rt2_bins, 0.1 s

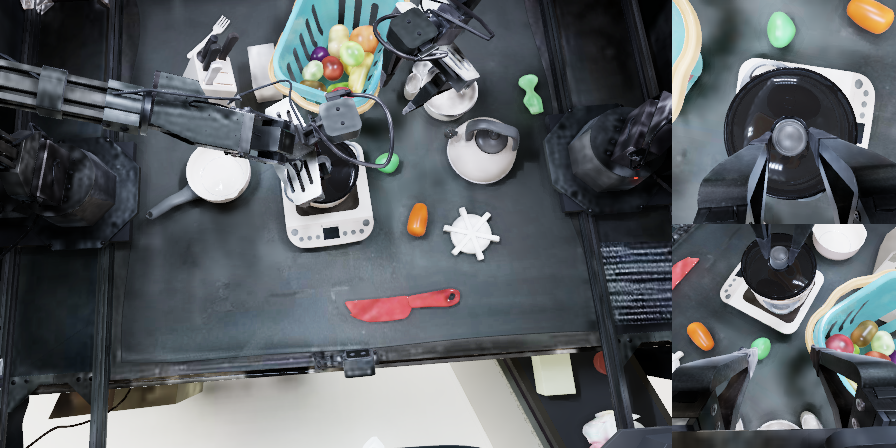R 77 -85 168, -34 52 -79, 84 55 0, 48. L -10 38 124, 13 -42 -90, -97 -25 -2, 26. Camera -266 26 828, 22 -1 -98, -7 -100 -1

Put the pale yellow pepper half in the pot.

0 128 128 128 128 128 128 60 128 128 127 128 128 128 212
